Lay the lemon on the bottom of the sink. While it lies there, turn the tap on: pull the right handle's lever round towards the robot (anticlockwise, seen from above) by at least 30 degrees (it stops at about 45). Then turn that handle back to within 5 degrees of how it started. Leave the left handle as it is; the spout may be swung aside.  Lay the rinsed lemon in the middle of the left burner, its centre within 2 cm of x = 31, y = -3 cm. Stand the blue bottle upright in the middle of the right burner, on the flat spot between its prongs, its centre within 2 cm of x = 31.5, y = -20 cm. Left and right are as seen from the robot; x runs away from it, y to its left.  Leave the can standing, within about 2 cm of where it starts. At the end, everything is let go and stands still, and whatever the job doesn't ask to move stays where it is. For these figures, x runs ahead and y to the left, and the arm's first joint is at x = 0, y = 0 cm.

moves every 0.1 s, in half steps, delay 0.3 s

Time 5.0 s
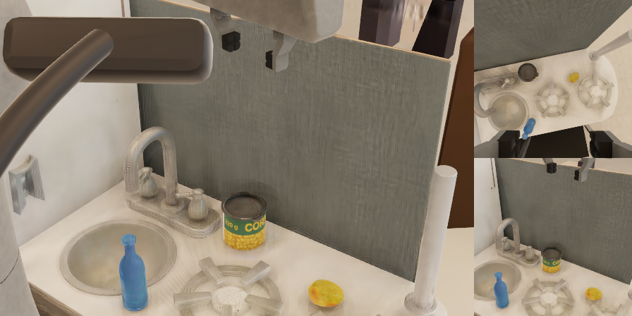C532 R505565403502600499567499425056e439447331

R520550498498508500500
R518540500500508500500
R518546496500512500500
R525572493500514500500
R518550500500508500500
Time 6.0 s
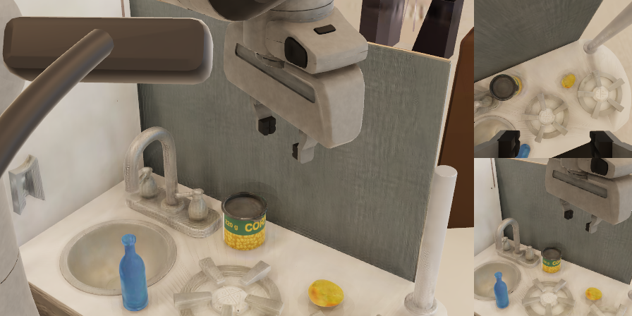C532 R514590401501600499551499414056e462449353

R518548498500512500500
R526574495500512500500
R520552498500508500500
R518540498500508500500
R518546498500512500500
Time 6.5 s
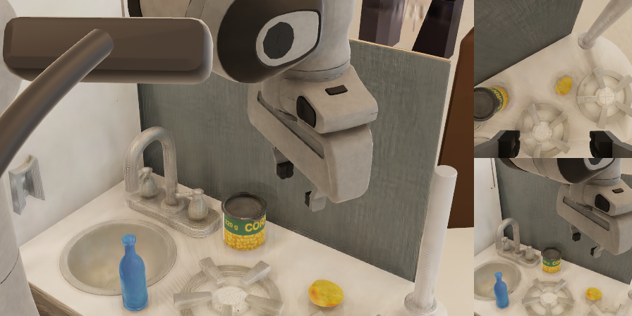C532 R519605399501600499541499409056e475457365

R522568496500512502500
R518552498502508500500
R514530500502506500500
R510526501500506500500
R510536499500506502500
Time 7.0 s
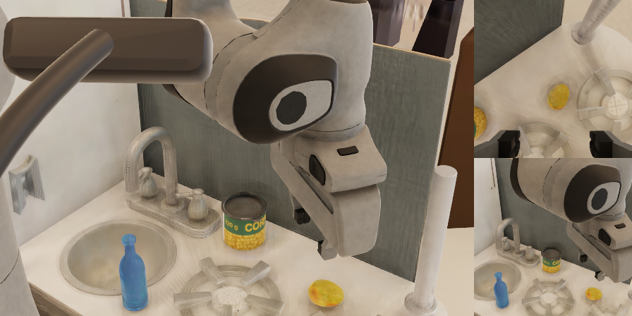C532 R524619398500600499533499405056e489468374

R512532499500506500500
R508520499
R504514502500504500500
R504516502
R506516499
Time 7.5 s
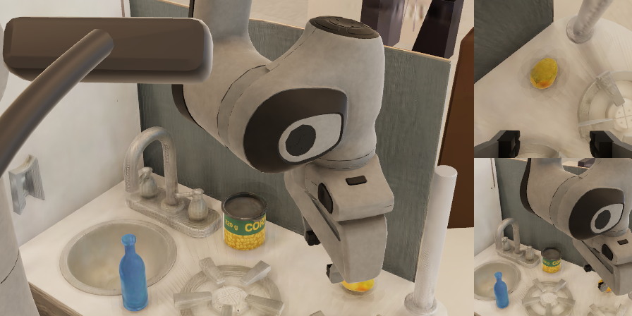C532 R527626397500600499528499404056e495474376

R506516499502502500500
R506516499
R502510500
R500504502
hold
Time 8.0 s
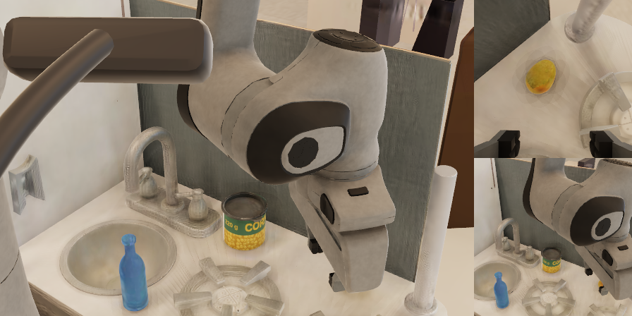C532 R528630397500600500525500403056e497477377

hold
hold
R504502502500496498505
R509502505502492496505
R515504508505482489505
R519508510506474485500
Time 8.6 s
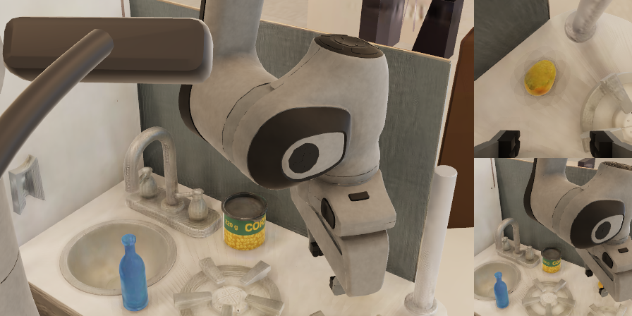C532 R528630397500600500526500403056e498479377

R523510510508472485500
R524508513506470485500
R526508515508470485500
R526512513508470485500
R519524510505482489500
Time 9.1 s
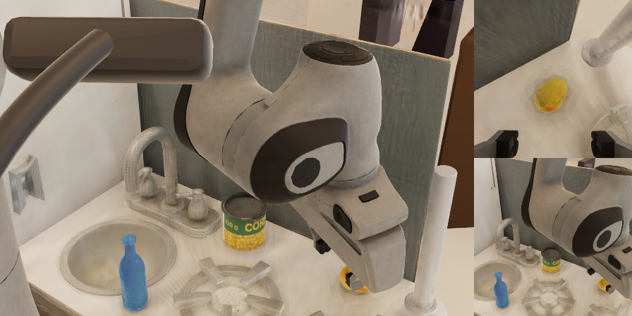C532 R533631400510599507545501411059e500482378

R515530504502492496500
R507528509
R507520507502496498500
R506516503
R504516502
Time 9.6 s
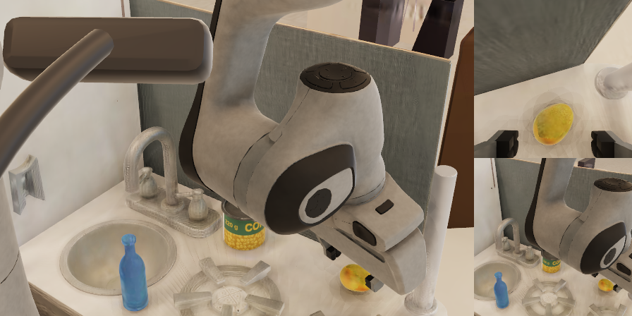C532 R537636403517598513560500420059e505489380

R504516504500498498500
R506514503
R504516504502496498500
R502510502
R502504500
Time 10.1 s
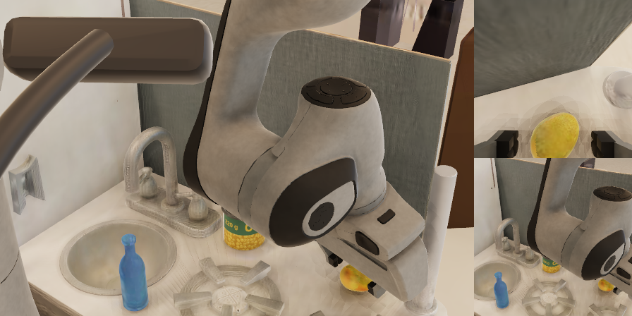C532 R539640404519597514562500422059e506493381

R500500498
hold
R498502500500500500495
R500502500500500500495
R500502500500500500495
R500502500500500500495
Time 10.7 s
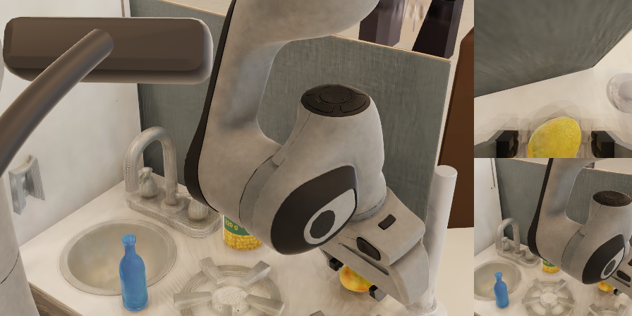C532 R539641405519597515563500422058e507495382

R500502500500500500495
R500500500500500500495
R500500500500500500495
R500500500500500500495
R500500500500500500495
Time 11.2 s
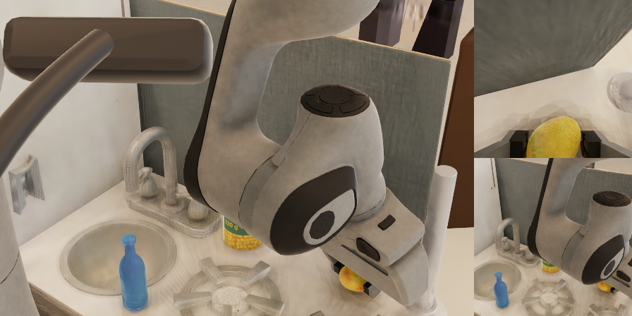C532 R539641405519597515563500422042e507495382

R500500500500500500495
R490482497498498500495
R477464494498498502495
R453460491496492502495
R437470491494488503495
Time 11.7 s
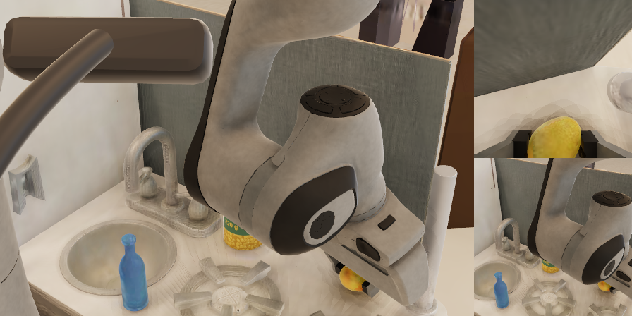C532 R539641405519597515563500423036e506494382

R428480490494488503507
R459486494498494500500
R461486492496492502500
R449490492494488503500
R425486492494486503500
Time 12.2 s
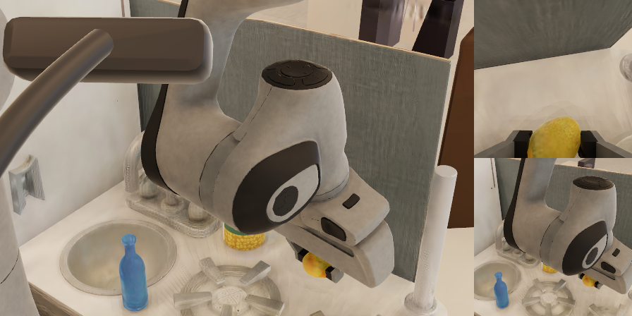C532 R526634403516598514570499428036e500487384

R451486497498492500500
R457490497496492500500
R449490496494488503500
R425486498494486505500
R450488502496492502500
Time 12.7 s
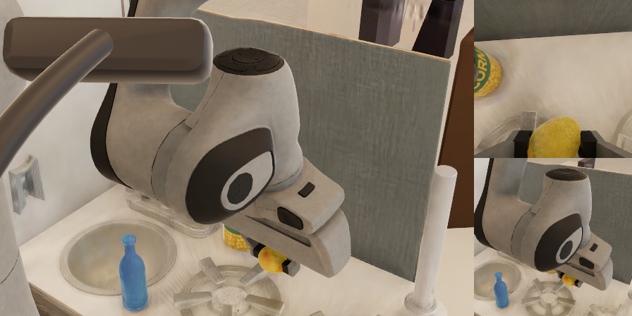C532 R512631402513598512576498435036e494483387

R460490502496492500500
R450490504494488503500
R426486506494486503500
R450488505496492500500
R458492507496494500500
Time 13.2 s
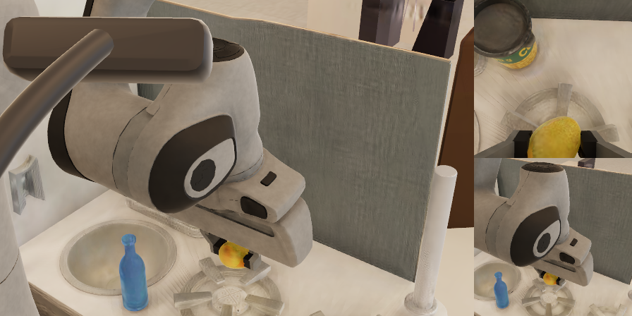C532 R499630403508599510583498444036e487480391

R449492512494490503500
R429486516494486505500
R451488511496492500500
R459494509496492500500
R451498513494488503500
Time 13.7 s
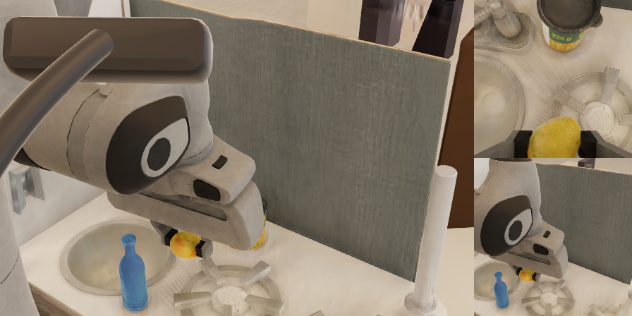C532 R483627406505600507589499454036e477477395

R432496524494486505500
R456494517496492500500
R465514512496494500500
R461532514494490503500
R444544524494488503500
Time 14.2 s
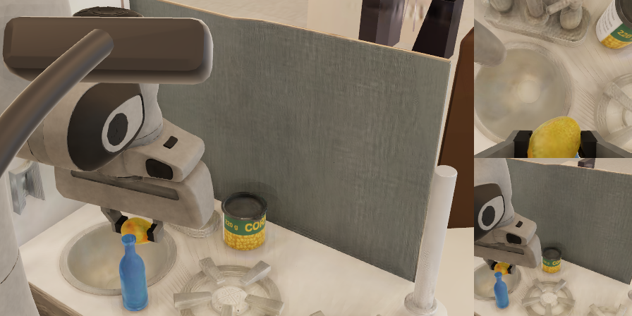C532 R468626410502600504593499464036e465475398

R466524516496494500500
R487534508
R498554504498498500500
R493572509
R491550507
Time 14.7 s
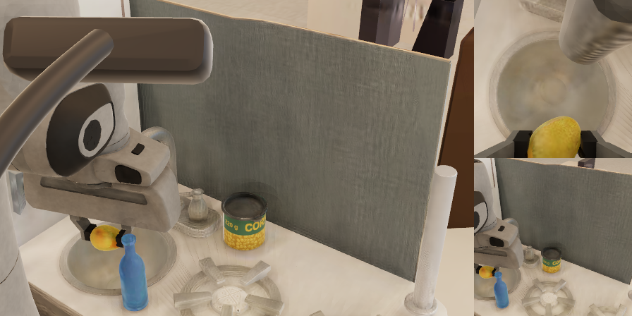C532 R458633414501600501596499471036e458481405

R497530506
R502528504
R504538502
R502532502
R502520502
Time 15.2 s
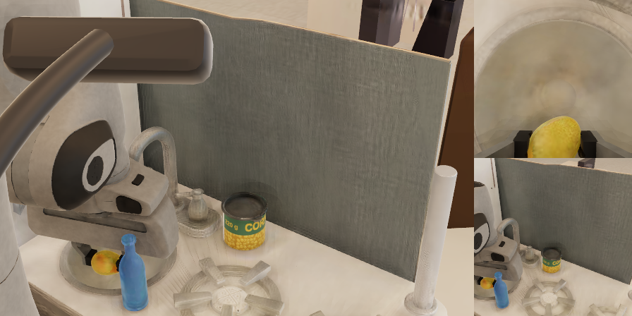C532 R457645416500600500596500472036e458494412

R502514502
R502514500
R502516500
R502514500
R502514500
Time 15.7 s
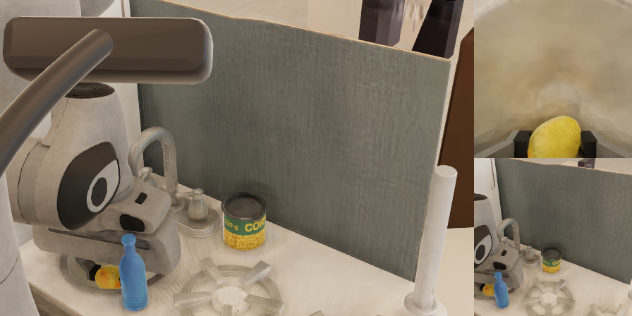C532 R457652416501600500596499472036e459501415

R502508500
R502504500
hold
hold
hold
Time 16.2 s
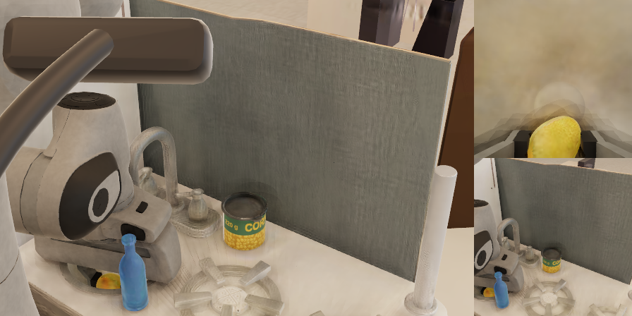C532 R457655416501600500596499472036e459504416

R502500500500498500514
R502500500500498500511
R502500500500500500506
hold
hold
hold
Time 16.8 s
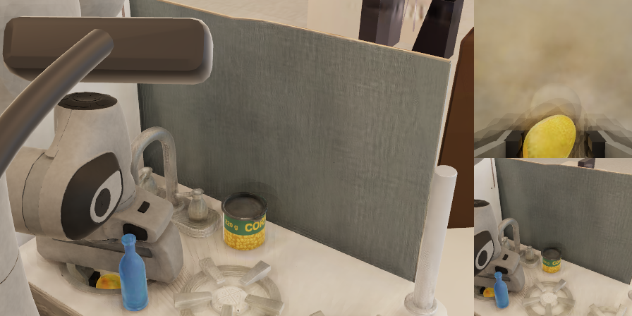C532 R458655416501600500596499472047e459504416

hold
R498474498
R498448496
R506416495502490502500
R515408494506480501500
R530432495510472501500
R536458494510468501500
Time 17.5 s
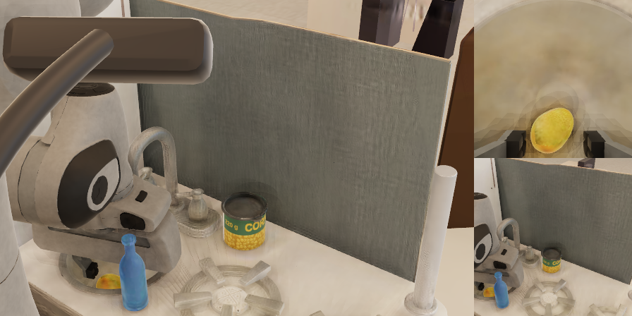C532 R457648416500600501597500474046e460498413

R536478498510468503500
R536478500512468503500
R535478504512468503500
R532480502512468501500
R529482509512468501500
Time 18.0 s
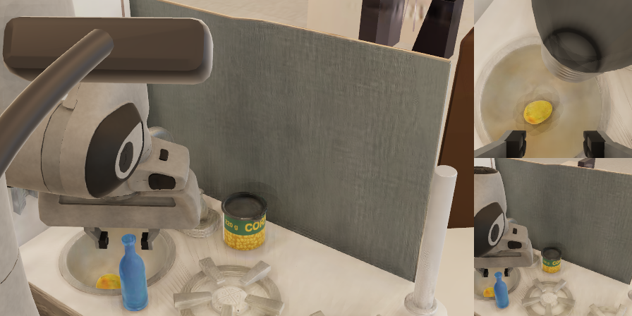C532 R464635416498600509600502502046e467485405

R527480511512468501500
R526482515510466503500
R524480517510466501500
R523482522510468501500
R517482524512468501500
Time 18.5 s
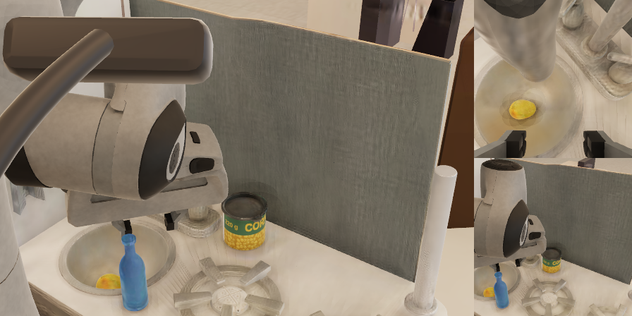C532 R472630418492598519595501533046e477483399

R515484529510468503500
R517484528510468503500e553492452
R512488517506482501500
R508492515506484501500
R498494518506476501500
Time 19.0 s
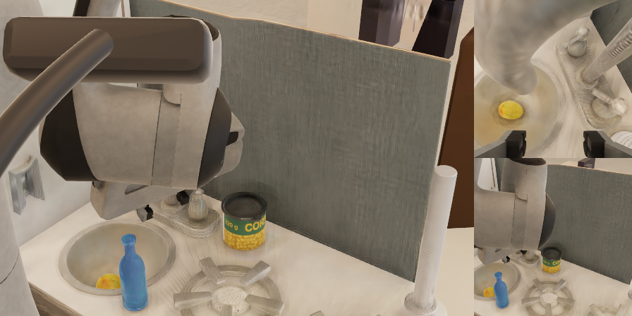C532 R477626424484595525580497560046e487481391

R507496523506480501500
R511504513504486502500
R499508510504486502500
R495510513504486500500
R501508512504488500500
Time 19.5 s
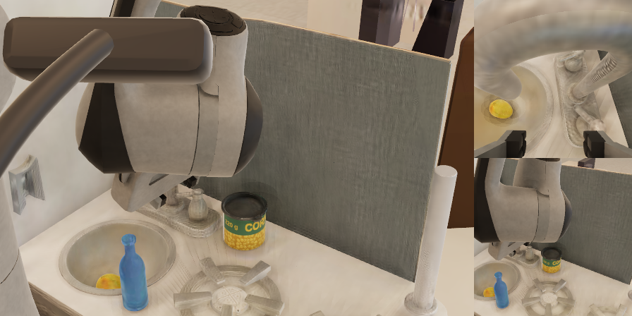C532 R479624429479594527569494572046e495481384

R499510510504488502500
R501508508504490502500
R502504502
hold
hold
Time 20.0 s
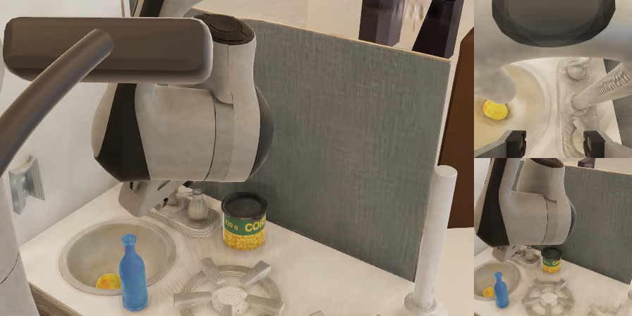C532 R479626432475592529559492580046e500485382

hold
hold
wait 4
R496502504500502500533
R493504507500502500533
R489512511500500500519
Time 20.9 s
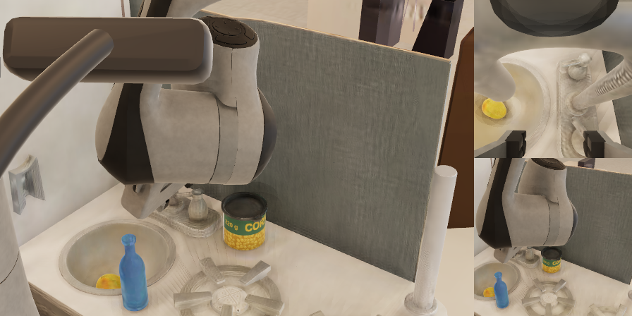C532 R479626432474592529558491581046e501486382

R489518511
R493522509
R494520505
R496518504
R500514504
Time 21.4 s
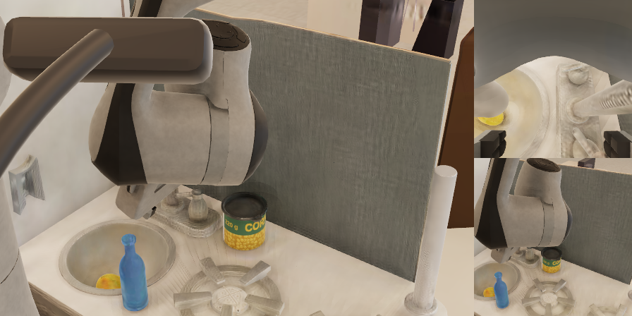C532 R477628434474592529559491580079e499487385

R500514504
R500514502
R498516502
R498512502
R500506502
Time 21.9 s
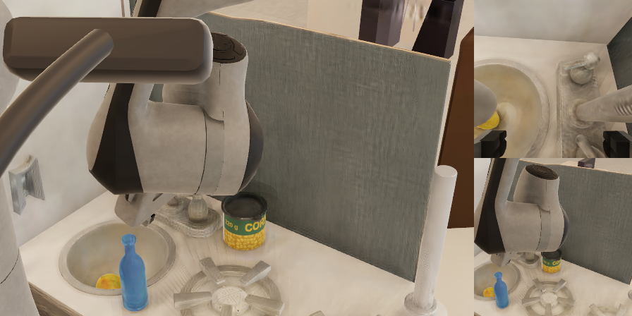C532 R476632435474592529559491580078e498490389

hold
hold
hold
R500502500500500500460
R500502500500500500460
R500500498500500500460
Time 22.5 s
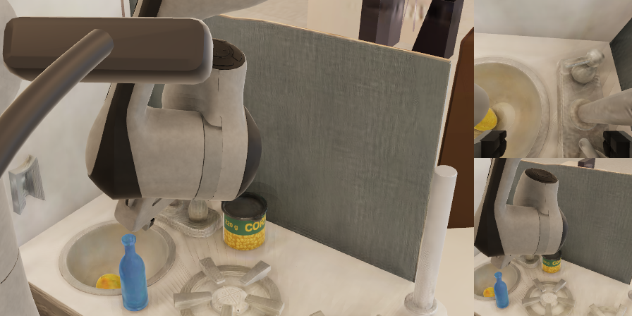C532 R476633435474592529559491580078e498492391

R502498498500500500481
R502498498
R504496496
R502496496
R502494496
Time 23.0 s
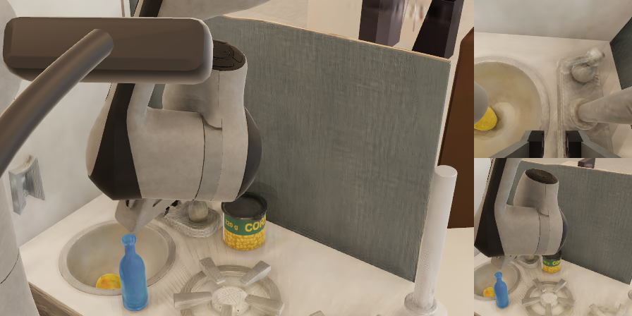C532 R476634435474592529559491580018e498492391

R502496498
R500496500e505494489
R500486500
R498474498
R507470491496500498500
